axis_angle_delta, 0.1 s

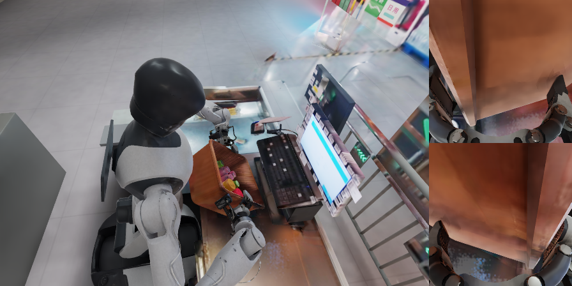R 310 -110 182, 3 93 -38, 82 19 54, 121. L 312 143 174, -7 -93 -36, -80 26 -54, 121. Camera 123 -588 1138, 12 65 -75, 99 -17 0

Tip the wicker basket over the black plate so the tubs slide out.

right position: -0.1 0.4 0.4; rotation: 0.99 -0.02 0.11 1.2
left position: 0.0 -0.5 0.5; rotation: -0.88 -0.27 -0.40 1.1
